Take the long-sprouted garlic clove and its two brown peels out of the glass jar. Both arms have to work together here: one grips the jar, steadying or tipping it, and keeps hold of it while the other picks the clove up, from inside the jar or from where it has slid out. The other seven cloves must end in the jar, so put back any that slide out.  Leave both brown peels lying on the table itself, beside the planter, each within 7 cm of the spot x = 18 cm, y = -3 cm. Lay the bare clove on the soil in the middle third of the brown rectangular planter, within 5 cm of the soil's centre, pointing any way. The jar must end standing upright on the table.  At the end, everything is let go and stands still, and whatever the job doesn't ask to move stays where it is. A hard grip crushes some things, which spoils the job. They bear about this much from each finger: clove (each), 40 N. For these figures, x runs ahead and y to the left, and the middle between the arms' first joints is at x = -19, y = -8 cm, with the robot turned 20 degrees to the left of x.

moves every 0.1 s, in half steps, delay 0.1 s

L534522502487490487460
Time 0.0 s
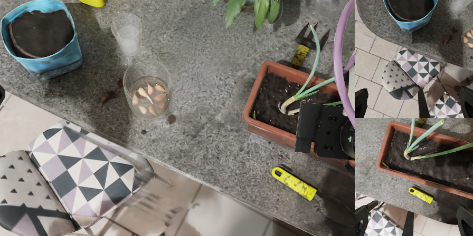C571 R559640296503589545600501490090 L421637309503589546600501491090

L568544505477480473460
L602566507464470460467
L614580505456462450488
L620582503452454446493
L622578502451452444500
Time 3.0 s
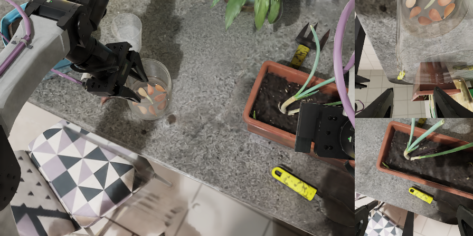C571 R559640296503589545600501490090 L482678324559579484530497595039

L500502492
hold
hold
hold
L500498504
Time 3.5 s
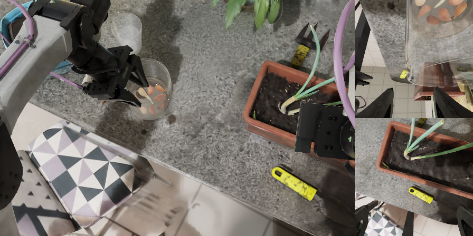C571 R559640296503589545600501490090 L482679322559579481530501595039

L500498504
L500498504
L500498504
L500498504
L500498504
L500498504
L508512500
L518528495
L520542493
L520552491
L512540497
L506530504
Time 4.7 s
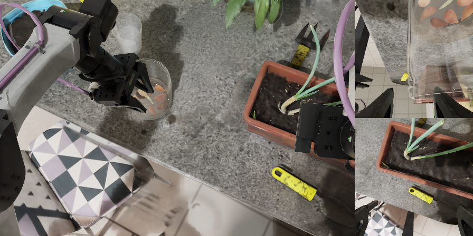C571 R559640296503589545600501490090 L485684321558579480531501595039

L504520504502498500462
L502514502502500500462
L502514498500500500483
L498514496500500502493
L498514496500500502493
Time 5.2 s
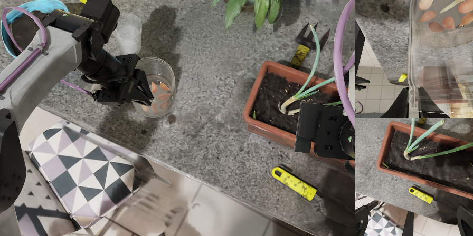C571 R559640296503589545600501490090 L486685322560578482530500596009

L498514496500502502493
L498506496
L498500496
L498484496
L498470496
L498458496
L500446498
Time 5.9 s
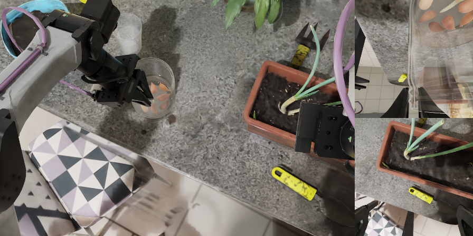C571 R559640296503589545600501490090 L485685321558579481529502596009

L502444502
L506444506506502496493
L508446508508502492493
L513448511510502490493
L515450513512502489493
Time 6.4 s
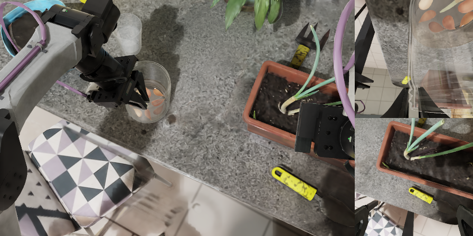C571 R559640296503589545600501490090 L484684320555581478529507595009

L515450515512502489493
L515450515512502489493
L515454513512502489493
L512464509510502490493
L510474502506502492493
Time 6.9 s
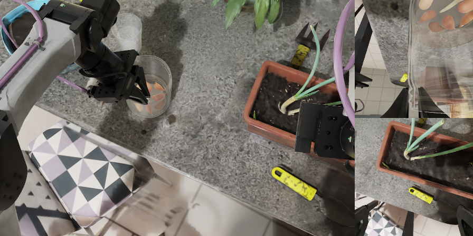C571 R559640296503589545600501490090 L484680322555581480529504596009

L508478500506502492493
L508478500506500492493
L506480502506500494493
L504482502506500494493
L502490502
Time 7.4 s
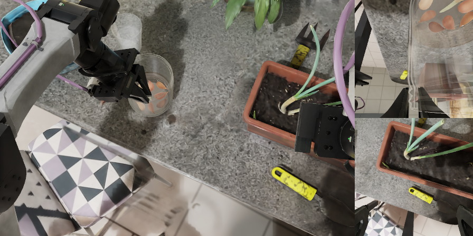C571 R559640296503589545600501490090 L485678321558579481530502595009

hold
L500504502
L498508502
L498508500
L498508498
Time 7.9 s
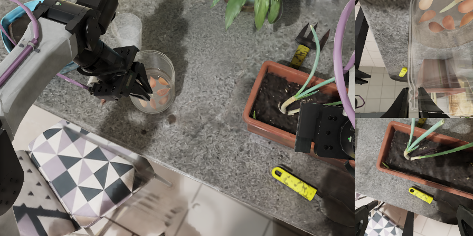C571 R559640296503589545600501490090 L486677322559579482530499595009

L498506498
L498504498
hold
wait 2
L498524500
L498546500
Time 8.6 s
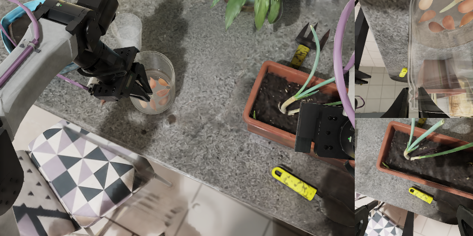C571 R559640296503589545600501490090 L486678321559579482530500595009

L500554500
L500548502
L502532508502500500520
L502522510502500500520
L500518508500500502516
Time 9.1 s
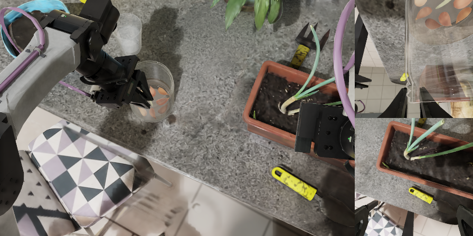C571 R559640296503589545600501490090 L487682321562577483531497595027

L492526500494498510500
L486532499493498514500
L484534499493496514500
L486538501495496522500
L490544500497496530500
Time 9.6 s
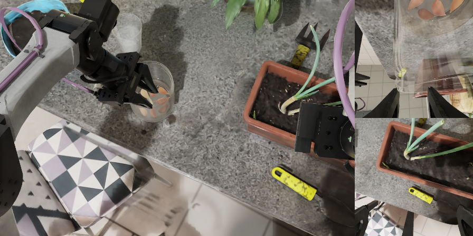C571 R559640296503589545600501490090 L487682322562576484531495595027

L494542502497496526500
L496542502495498520500
L492538502495496514500
L490538502493496512500
L492536502495496512482
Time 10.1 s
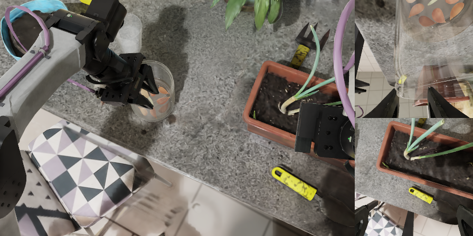C571 R559640296503589545600501490090 L488683322557580485531496595027

L492536502495498512482
L492536502494498510490
L494534500494498510500
L494534498494498510500
L494532498494500508500
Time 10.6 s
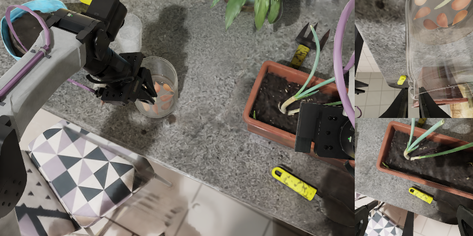C571 R559640296503589545600501490090 L488683322557581485530497595010

L494528496494500508491
L494518496496500506491
L494512494498500504492
L494512494498500504492
L494512494498500504492
L494506494
L496500494
L496486494
L494474496
L494462496
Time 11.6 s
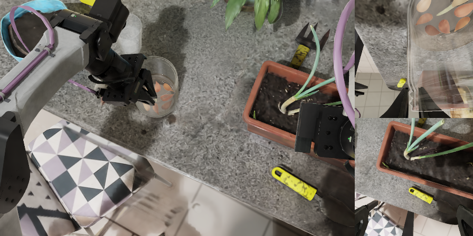C571 R559640296503589545600501490090 L488685323555582484530499595009

L494452494
L494448494
L494444494
L498448496
L502448498502498492492
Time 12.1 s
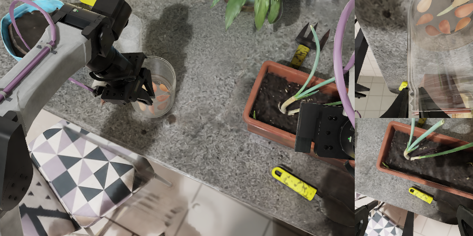C571 R559640296503589545600501490090 L486685322550585482531502595009

L506450498502498490492
L506450500502498490492
L506450500502498490492
L506450500502498490492
L508452500503500488492
L512456505507500488492
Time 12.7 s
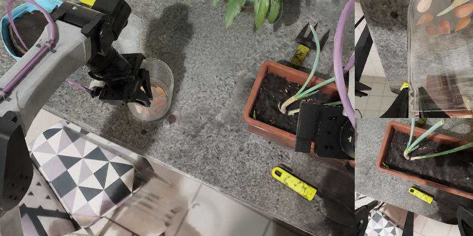C571 R559640296503589545600501490090 L485684320548585479530506595009

L514460509509502486492
L517462511511502485492
L514468509509502488492
L510474506508502490492
L506480506508502492492
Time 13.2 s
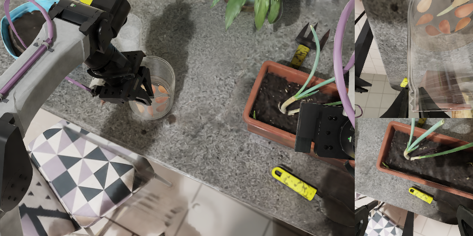C571 R559640296503589545600501490090 L486680321551584481530504595009

L504488506506502496492
L502496506
L500502504
L500504502
L500504502
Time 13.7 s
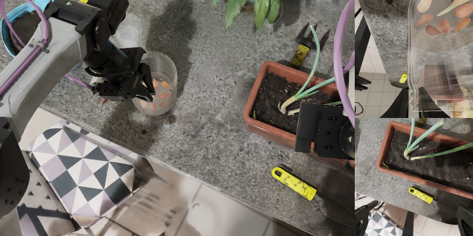C571 R559640296503589545600501490090 L487678322553583483531500595009

L500504502
L500504500
L500504500
L500504500
L498504500
L498504500
L498504500
L504508496511506512492
L508510494523512523492
L508514492534516535492
L511512487540520538492
L506510490544520542492
L496514496546518544492
L490518504548516548492
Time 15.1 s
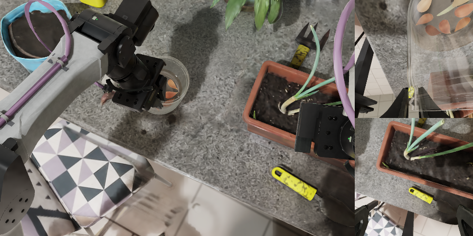C571 R559640296503589545600501490090 L493679317535593493545489588009

L486520511550514550492
L487518515552514550492
L487514519556514550492
L485510525558516549492
L481504531562514549492
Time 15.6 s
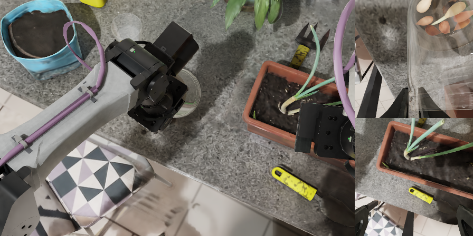C571 R559640296503589545600501490090 L496683313514599510562484577009

L480502537564514549492
L478498539568512549492
R488514511496492500460 L476494543570512551492
R477530521492486498460 L476490545572512551492
R467544532488480499468 L476484549574512551492
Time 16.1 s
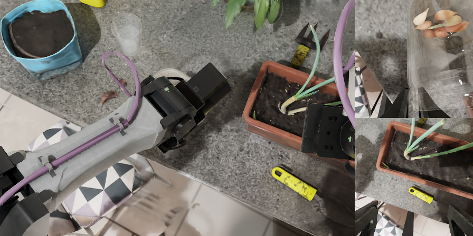C571 R558641296502590544600501492050 L498688310497595531577483561009

R462554536486476497489 L474482553576512551492
R466552538486476497494 L472482553578512551492
R466550536488476497500 L472482553580510550492
R468548536488476497500 L472480553580508550492
R466550536488476495500 L474476555580508548492
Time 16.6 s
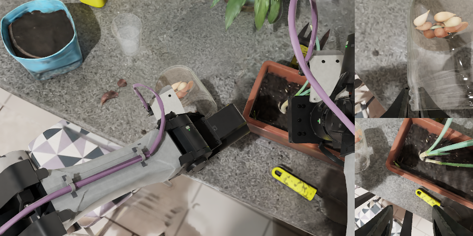C571 R550651303496594535600501507040 L499691309487583554589486543009

R464550536488474495500 L474474555580506546492
R463552534488474495500 L474478551578504547492
R467548530488476497500 L474482547578502547492
R471544525488478497500 L476480543580504546492
R483528517492486496500 L478478539580504544492
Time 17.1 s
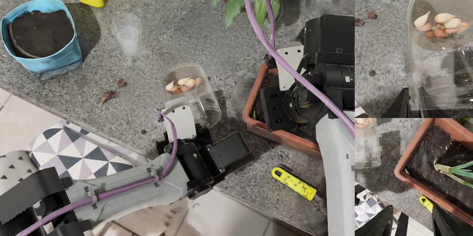C571 R543660310493596526598501521040 L500694311484567572596495526009

R490514508496490498500 L480474537582502542492
R496500504 L482470537580498534492
L481466533575494529492
L479462529573490523492
L477462525571486521492
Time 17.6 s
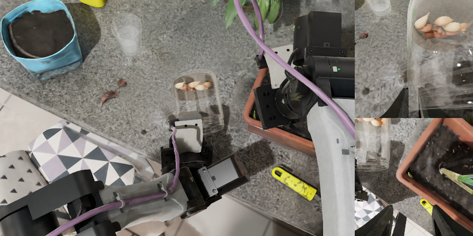C571 R542662310493597524597501524040 L501700313487550586599509510009

L473456521565482513492
L469450515556476507492
L464448512548474502492
L462452510546472500492
L460456508544470498492
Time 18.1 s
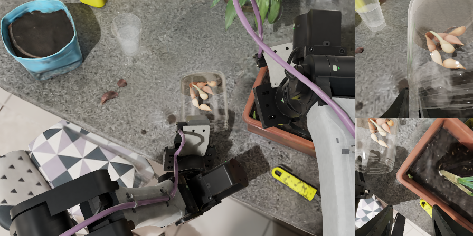C571 R542662311493597525597501526040 L503700314489541591599514505009

R500502496 L458458508542470498492
L458458506540472498492
L460456508538474498492
L466452510534476498492
L472450509532478501492
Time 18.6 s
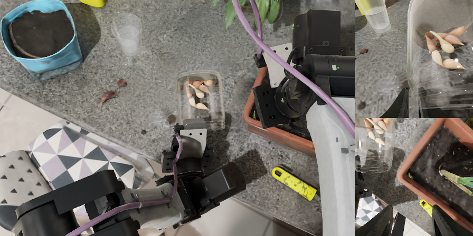C571 R542662311493597525597501526040 L501701314486535593599512510009

L474456507526480503492
L476462505522482505492
L478472503516486507492
L484478503512490507492
L488482503508492508492
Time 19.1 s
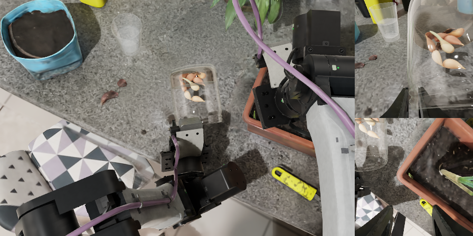C571 R542662311493597524597501526040 L499697315480526594598509518009

L492488500506494506492
L496492500502496504492
hold
hold
L498506498
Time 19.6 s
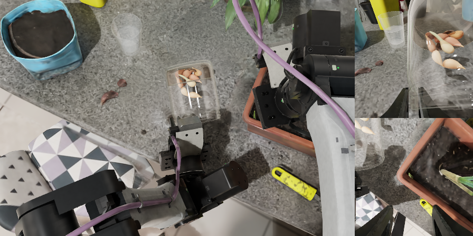C571 R542662311493597524597501526040 L498694315477523595597510521009

L500504498
hold
hold
hold
hold
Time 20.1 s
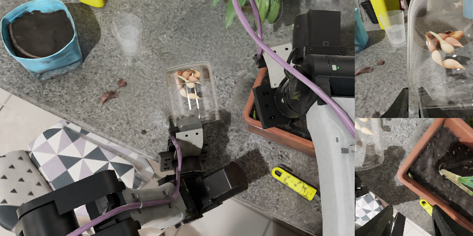C571 R542662311493597524597501526040 L498695315477523594597511521009

L495506530492502498492
L489510561486502499492
L487512573482502497492
L489514575482504495492
L512504497486508495492
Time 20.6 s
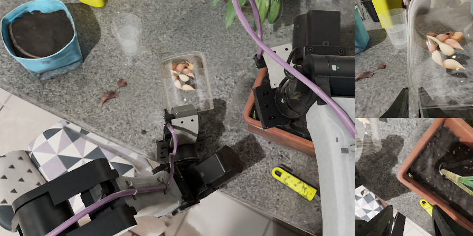C571 R542662311493597524597501526040 L493695324472527592596513525009

L535496422490512494492
L532504460492514494492
L508502534494508492492
L493484522499498488492
L490474466502494490492
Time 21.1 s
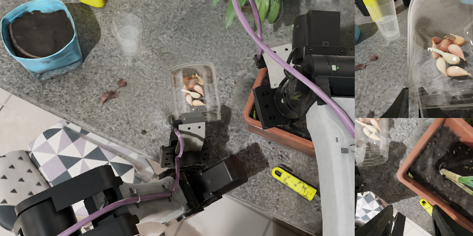C571 R542662311493597524597501526040 L496698321476532592597514520009

L501484480
L511488526500508494492
L499478556502502490492
L483476557502496492492
L495482526
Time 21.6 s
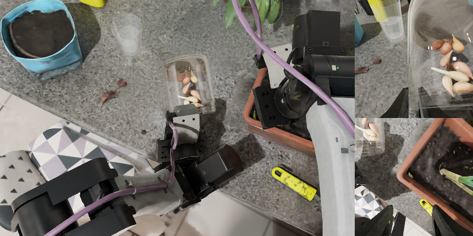C571 R542662311493597524597501526040 L493697324473532591596514523009

L516486503500508494492
L522486499500510492492
L516486503500508492492
L512486505500506492492
L512488503500506490492
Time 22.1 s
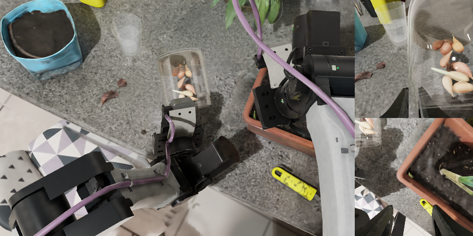C571 R542662311493597524597501526040 L494697324474531591596516522009

L510488504500506490492
L508490502500504492492
L504490502500502494492
L502492500
hold
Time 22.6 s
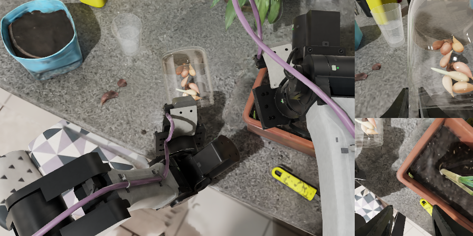C571 R542662311493597524597501526040 L496695324478532592597512519009

hold
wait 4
L500514510
L503526520
L512518465
L520510409
